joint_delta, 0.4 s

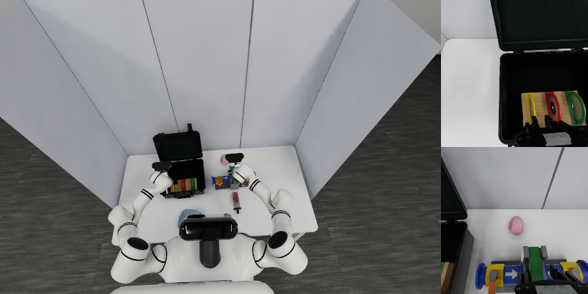R joints 52 107 -117 -61 27 63 44, 514 -131 160, 50 3 -86, 7 -100 0, 41. L joints -42 -98 111 74 147 74 -220, 455 242 149, 37 4 -93, 10 -100 0, 19. Camera -125 -44 1376, 56 -1 -83, -4 -100 -2

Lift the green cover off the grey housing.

R508519494557497456492501 L500500500500500500500501
